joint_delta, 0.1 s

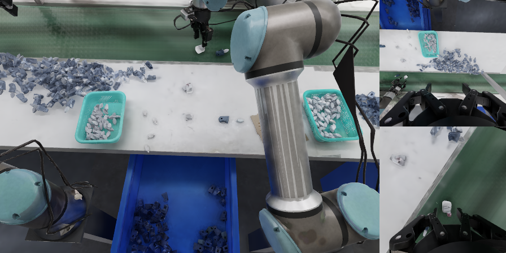R joints 107 -37 54 -106 -90 73, 740 -24 55, 0 0 -100, 83 56 0, 59. L joints 73 -127 112 -102 -81 -16, 368 455 425, 47 2 -88, -2 100 1, 88. Camera -118 -16 750, 51 3 -86, 4 -100 -1

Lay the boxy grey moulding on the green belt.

R500497497503500500499
